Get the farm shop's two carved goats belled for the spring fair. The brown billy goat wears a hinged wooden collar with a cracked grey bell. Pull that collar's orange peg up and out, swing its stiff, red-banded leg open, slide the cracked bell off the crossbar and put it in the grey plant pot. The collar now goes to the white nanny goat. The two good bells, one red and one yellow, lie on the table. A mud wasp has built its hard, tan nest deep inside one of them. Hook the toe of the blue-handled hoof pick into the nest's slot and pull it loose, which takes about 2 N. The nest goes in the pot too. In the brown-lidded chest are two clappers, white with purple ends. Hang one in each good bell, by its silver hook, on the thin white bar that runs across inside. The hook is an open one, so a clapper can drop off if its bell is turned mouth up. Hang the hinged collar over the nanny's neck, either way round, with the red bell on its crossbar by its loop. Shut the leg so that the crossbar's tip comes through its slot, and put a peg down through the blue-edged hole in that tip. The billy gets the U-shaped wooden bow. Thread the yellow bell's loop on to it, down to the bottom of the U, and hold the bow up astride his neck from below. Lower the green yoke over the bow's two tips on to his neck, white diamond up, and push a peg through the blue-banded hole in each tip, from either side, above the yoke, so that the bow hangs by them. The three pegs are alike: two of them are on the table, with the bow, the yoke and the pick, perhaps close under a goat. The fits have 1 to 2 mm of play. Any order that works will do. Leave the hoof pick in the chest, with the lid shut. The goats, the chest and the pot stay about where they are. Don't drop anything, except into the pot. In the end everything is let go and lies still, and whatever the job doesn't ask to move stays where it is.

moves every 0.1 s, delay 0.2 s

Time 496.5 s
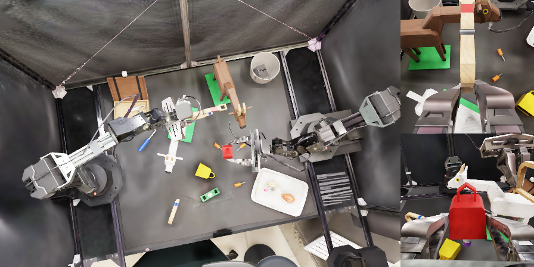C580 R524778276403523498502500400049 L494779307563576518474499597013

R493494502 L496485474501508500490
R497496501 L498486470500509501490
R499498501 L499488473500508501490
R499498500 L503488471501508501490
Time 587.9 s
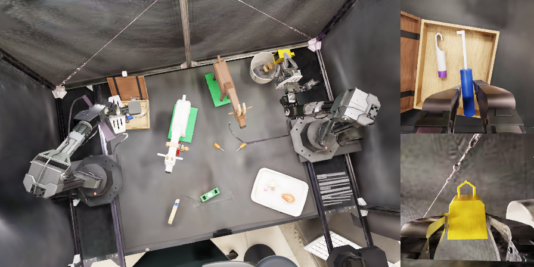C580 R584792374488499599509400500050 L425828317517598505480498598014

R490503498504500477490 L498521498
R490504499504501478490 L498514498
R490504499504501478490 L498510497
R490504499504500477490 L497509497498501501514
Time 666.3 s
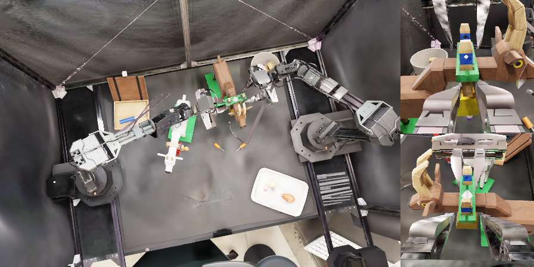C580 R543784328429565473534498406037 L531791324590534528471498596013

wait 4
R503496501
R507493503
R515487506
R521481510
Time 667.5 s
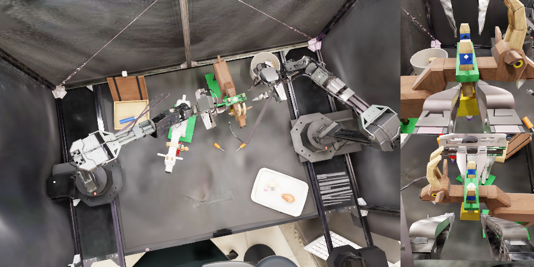C580 R551780329431567472535497406037 L531791324590534528471498596013

R519521484504497495500
R512523480504496495500
R509527477505495494500
R506523479504495495500
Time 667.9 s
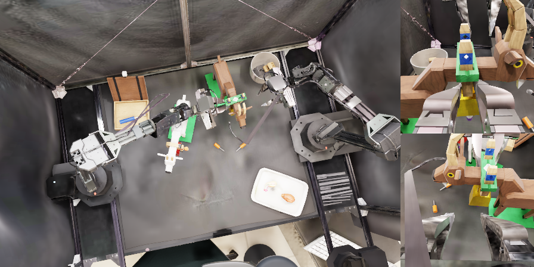C580 R559786323436572474539501408037 L531791324590534528471498596013

R504525478504495495500
R502528476504495495500
R501524478503495495500
R499526479503495495500
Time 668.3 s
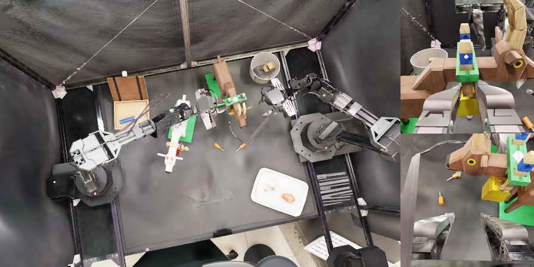C580 R561793316442577474544503410037 L531791324590534528471498596013

R498529478504494495500
R498526480503495495500
R498527480503495495500
R497531479503494494500
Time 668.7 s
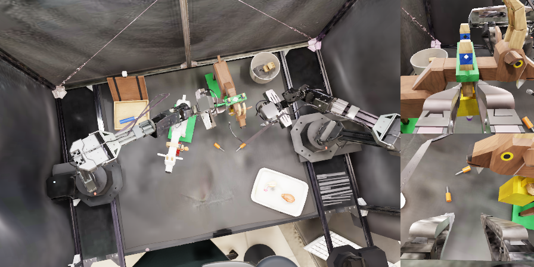C580 R560802307448581473551505414037 L531791324590534528471498596013

R497527481503494495500
R496529481503494494500
R495531482503495493500
R495529484503495494500
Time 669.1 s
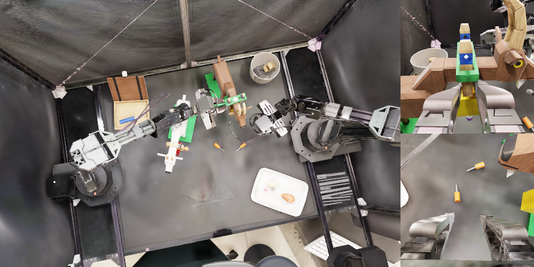C580 R558811300454585473557505418037 L531791324590534528471498596013

R495527487503495494500
R495524491502496495500
R494521493502496496500
R494516495501497497500
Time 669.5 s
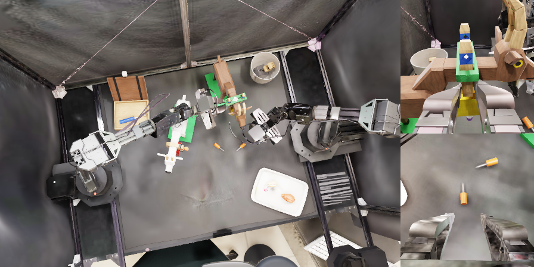C580 R556820295462588473562502422037 L531791324590534528471498596013

R494512496501497498500
R493508498
R493506498501498499500
R493506499
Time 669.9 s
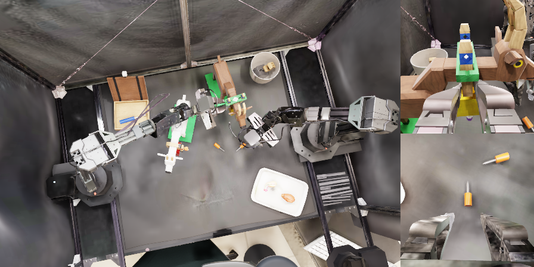C580 R556825293466590472564500423037 L531791324590534528471498596013

R494507499501498499500
R493506499
R494505499501498499500
R495502500
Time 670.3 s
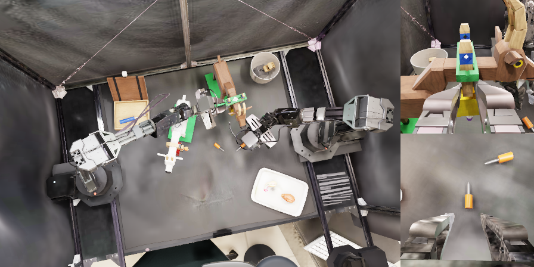C580 R554828292468591472565499424037 L531791324590534528471498596013

R496501501
R497500501
R497499501
R497499501
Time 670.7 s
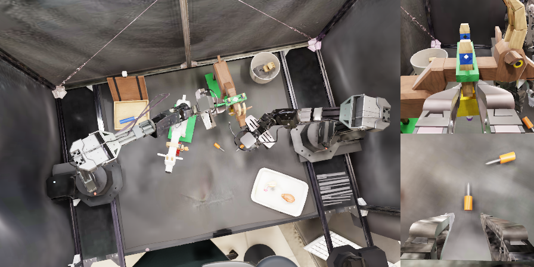C580 R554829291469591472566499425037 L531791324590534528471498596013

R496499501
R498500501
hold
hold
hold
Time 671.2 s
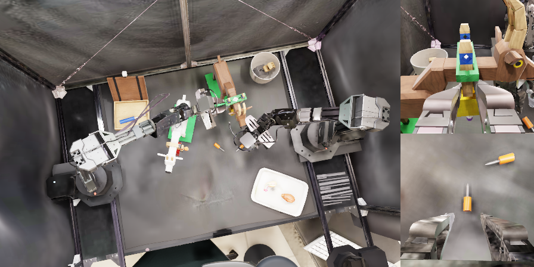C580 R553829291469591472566500425037 L531791324590534528471498596013

R498502499
R497506499
R496511497
R495513496
R495513495
R497508497
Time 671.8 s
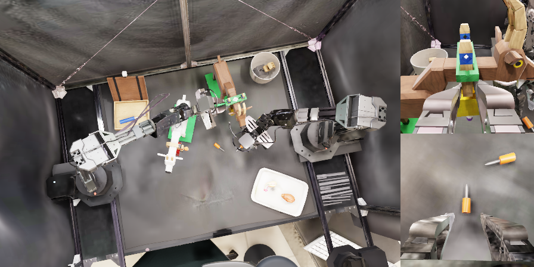C580 R552831291469591472566500425037 L531791324590534528471498596013

R498507498
R497506498
R497507497
R497507497
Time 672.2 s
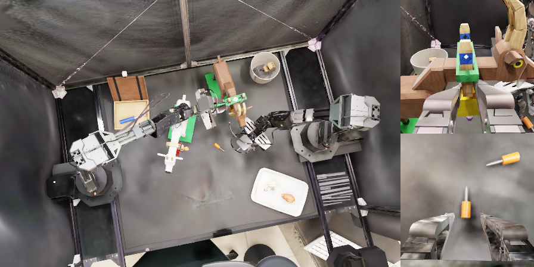C580 R551835290469591472566500425037 L531791324590534528471498596013

R499506498
R499504498
R500504498
R500503499
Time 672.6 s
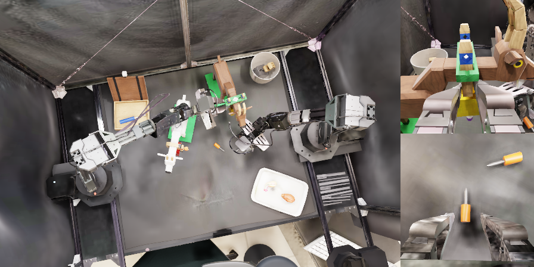C580 R550837289469591472566500425037 L531791324590534528471498596013

hold
hold
hold
R500500500500500500495
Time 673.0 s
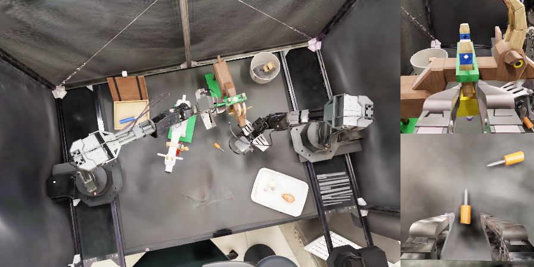C580 R550837289469591472566500425037 L531791324590534528471498596013

R501500499500500500495
R500500500500500500492
R501500500500500500492
R501501500500500500492
R501501500500500500492
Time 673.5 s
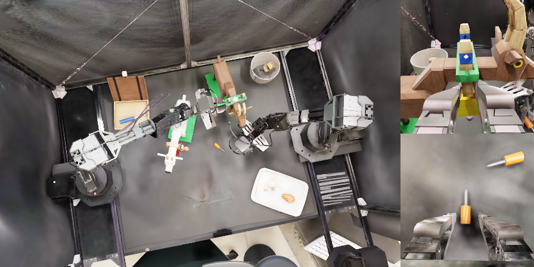C580 R549837289469591472566500425027 L531791324590534528471498596013

R501500500500500500492
R502500499500500500492
R502500500500500500492
R502500500500500500493
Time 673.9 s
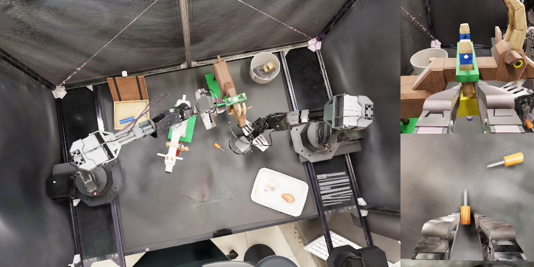C580 R549837289469591472566500425016 L531791324590534528471498596013

R501500500500500500494
R502501500500500500495
R501500500500500500495
R501500500500500500506
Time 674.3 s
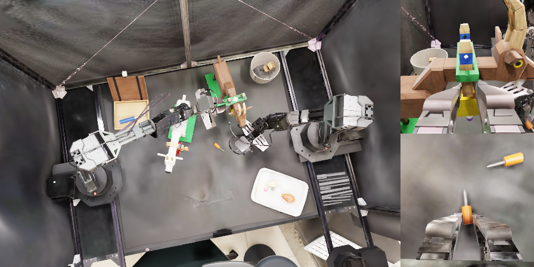C580 R549837289468591472566500425013 L531791324590534528471498596013

hold
hold
hold
R502496501500500500490
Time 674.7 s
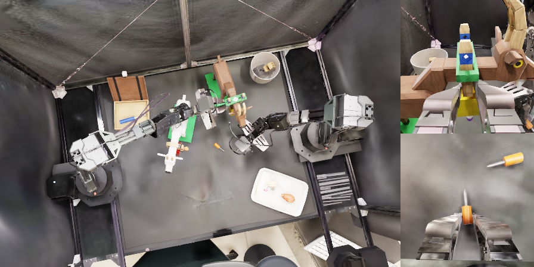C580 R549837289468591473566500425013 L531791324590534528471498596013

R506492503
R511481506
R515472510
R518463516502503503490
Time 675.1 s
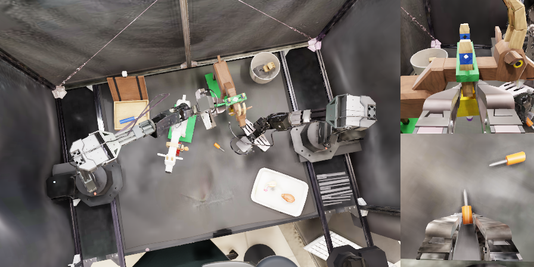C580 R552835289469591472567500426013 L531791324590534528471498596013

R520458521503504506490
R519456527504506508490
R517456532504508508490
R515458535505509507490
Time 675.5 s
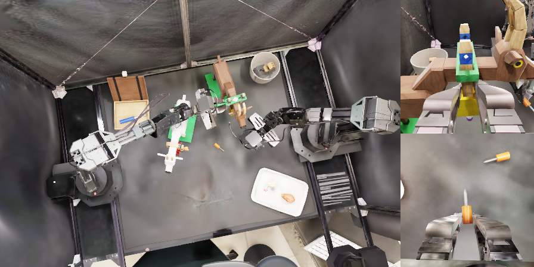C580 R557823294464590475565505424013 L531791324590534528471498596013

R513460536504510507490
R508459536504510507490
R503457537504510507490
R499457536505509508490
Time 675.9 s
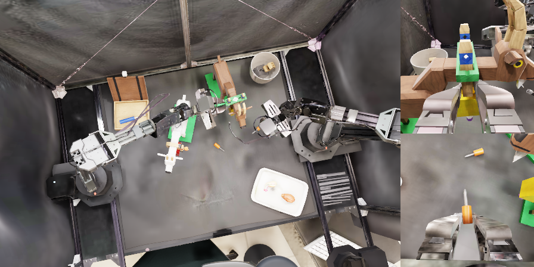C580 R564807307453587485555515418013 L531791324590534528471498596013

R496457537505509508490
R491456537505510508490
R487457537504510508490
R480459536504509509490
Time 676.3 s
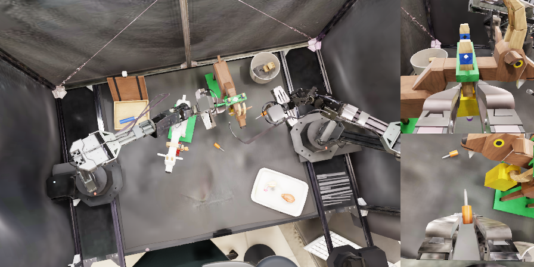C580 R565794318445584495544524414013 L531791324590534528471498596013

R475462536503508509490
R476470529502506507490
R479478523501505505490
R486487514501503503490
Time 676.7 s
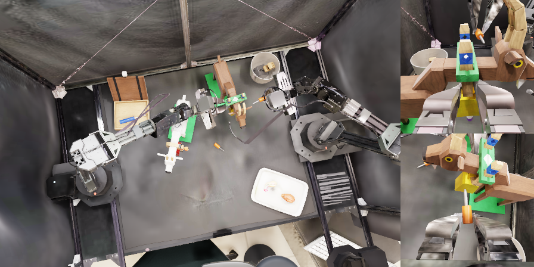C580 R559783329438579504534531412013 L531791324590534528471498596013

R491491509500503502490
R494493506
R494494505
R494494505
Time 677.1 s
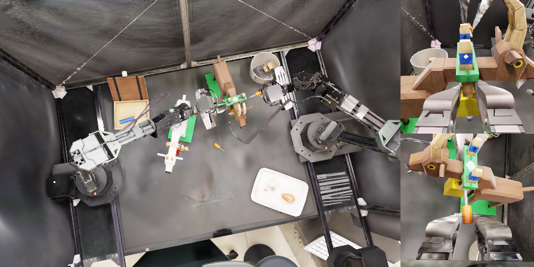C580 R557781331438578506532532411013 L531791324590534528471498596013

R494494505
R496495503
R498497502
R499498501
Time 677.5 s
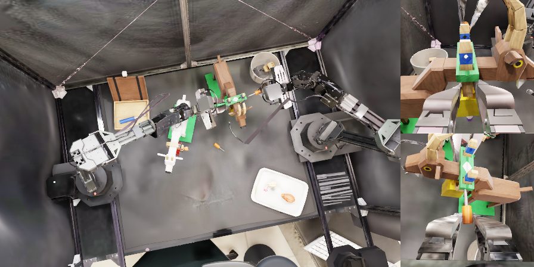C580 R556780332437577506531533411013 L531791324590534528471498596013

hold
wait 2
R498500501
R497499502500501501490
R496499501
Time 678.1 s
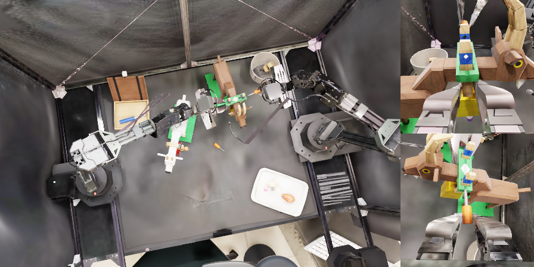C580 R556779333437577506531533411013 L531791324590534528471498596013

R495499501499502501490
R494499499
R494500498
R497501497
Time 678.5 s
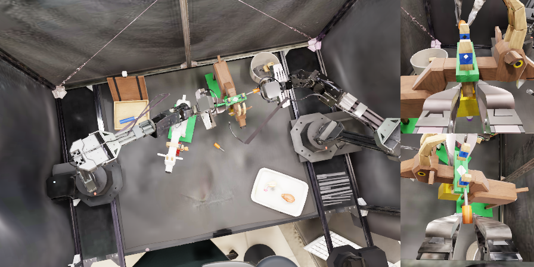C580 R554779333436576507528532409013 L531791324590534528471498596013

hold
hold
hold
hold
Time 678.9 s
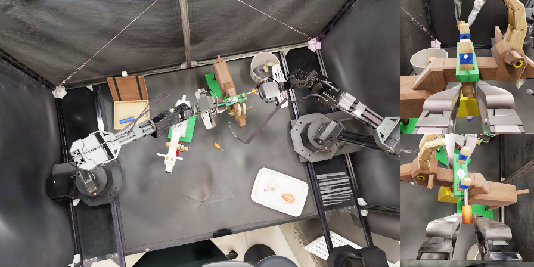C580 R553779333436576507528532409013 L531791324590534528471498596013

R500501498
R499501498
R498500498
R497500499
R498501499
R497501499
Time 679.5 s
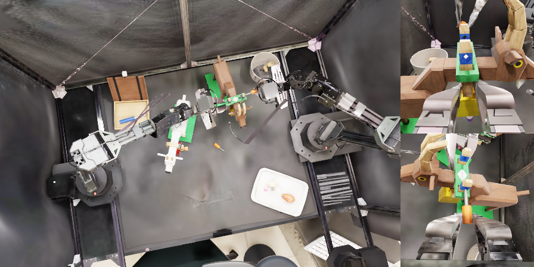C580 R553779332436576507528532410013 L531791324590534528471498596013

R495500499
R493500498
R492500497
R493500498
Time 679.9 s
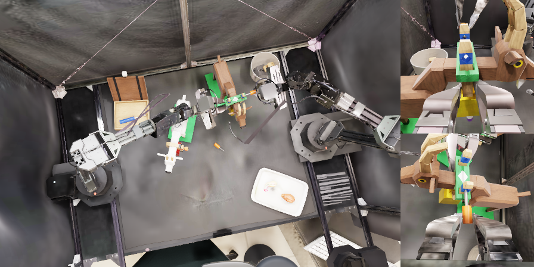C580 R551779332436577507528532409013 L531791324590534528471498596013

R493500498
R492500498
R493500498
R493500498
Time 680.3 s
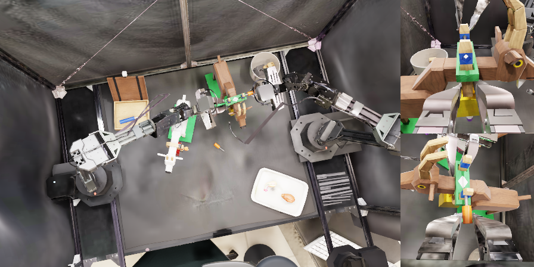C580 R549779331436576507528532409013 L531791324590534528471498596013

R493500498
R494500498
R497500499
hold
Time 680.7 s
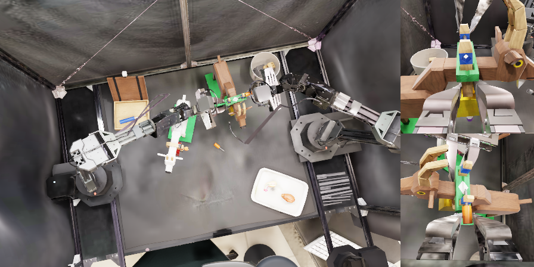C580 R547779330436576507528532409013 L531791324590534528471498596013

hold
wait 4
R500500500500500500515
R500500500500500499515
R500500501500500500512
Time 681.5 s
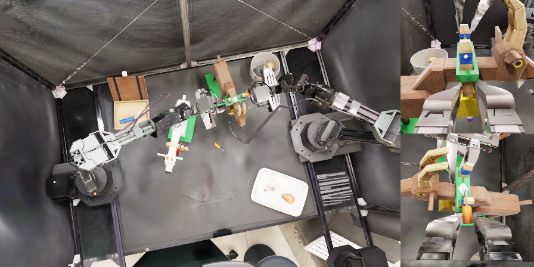C580 R546779330436576507528532410014 L531791324590534528471498596013

hold
hold
hold
hold
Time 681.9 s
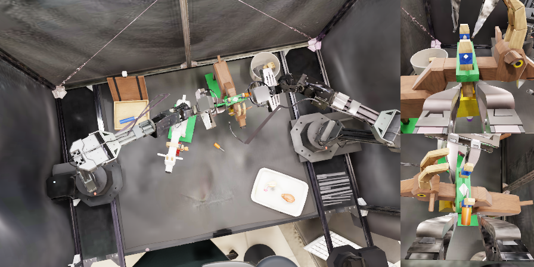C580 R546779330436577507529532410027 L531791324590534528471498596013

hold
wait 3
R504497501
R507495500
R515489501
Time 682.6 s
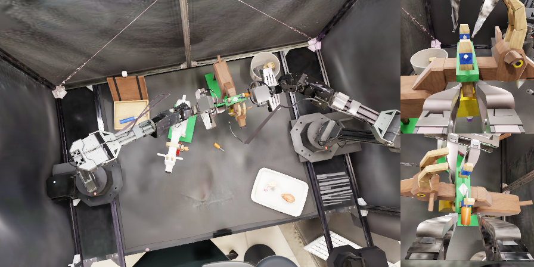C580 R546779330436577507529532410027 L531791324590534528471498596013

R521485502
R525490507496500502517
R527497510492500504517
R523508512488500505510
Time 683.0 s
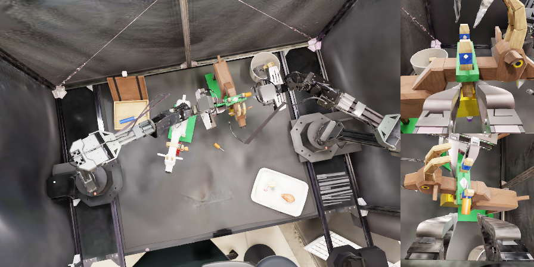C580 R553776331436576506529532410034 L531791324590534528471498596013

R518517511485500506500
R508521506485499506500
R502522503484499507500
R495522498485498507500
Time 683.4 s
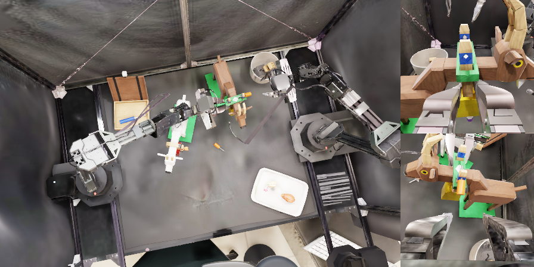C580 R559778336430571497528523407043 L531791324590534528471498596013

R492520496485497507500
R489518492485497508500
R487515489486497508500
R491510490490498505500
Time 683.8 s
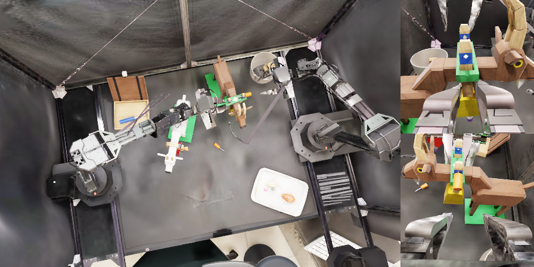C580 R557783337425565486529513405043 L531791324590534528471498596013

R491507489492498504500
R491505487492498504500
R491506486493497504500
R492505486493497503500
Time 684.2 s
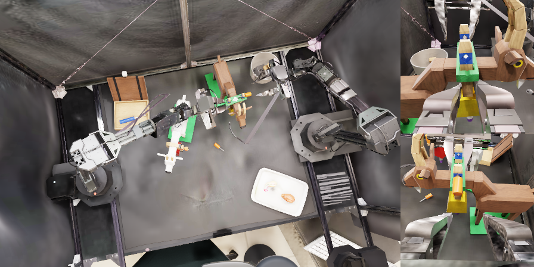C580 R554786336421557479530506405043 L531791324590534528471498596013

R493505486494497502500
R494504487495498502500
R494504486495497502500
R494503488495498502500
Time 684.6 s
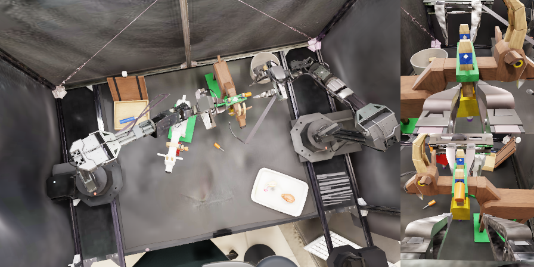C580 R551786333419553475531502405043 L531791324590534528471498596013

R497504489496498501500
R499503491497498501500
R500503492
R500503493
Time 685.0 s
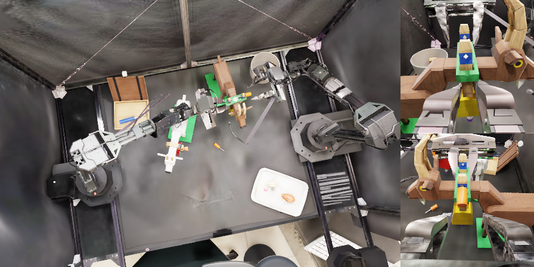C580 R549786332418550473532501405043 L531791324590534528471498596013

R501504493
R501504493
R500503494
R500501496
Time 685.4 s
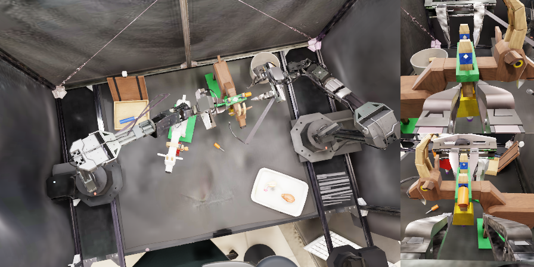C580 R549787331418550472532499405043 L531791324590534528471498596013

R500501497
hold
hold
hold
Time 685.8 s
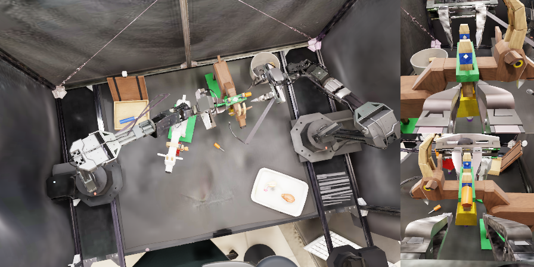C580 R549787330418550471533498406043 L531791324590534528471498596013

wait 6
R497502499
R494503498
R490506497
R488507496
R488507497
R492505497
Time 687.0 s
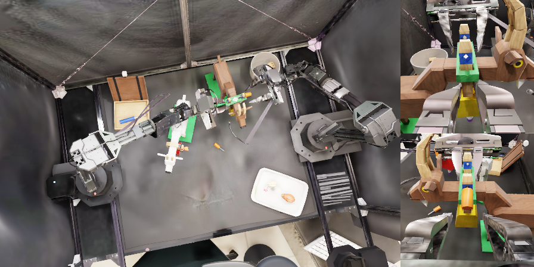C580 R547789329418550471533498406043 L531791324590534528471498596013

R493504498
R494504499
R493505499
R493504498
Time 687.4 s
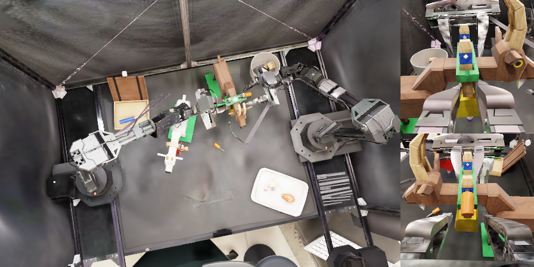C580 R543790328418549470533498406043 L531791324590534528471498596013

R495503498
R496502499
R497502500
R498502500
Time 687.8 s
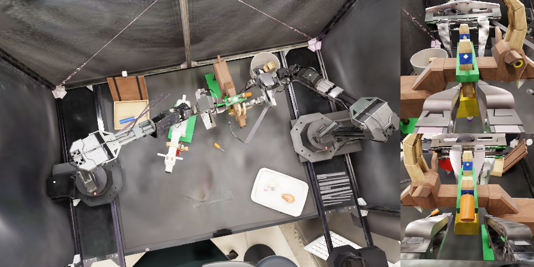C580 R542792327418549470533498406043 L531791324590534528471498596013

R499501500
hold
hold
hold
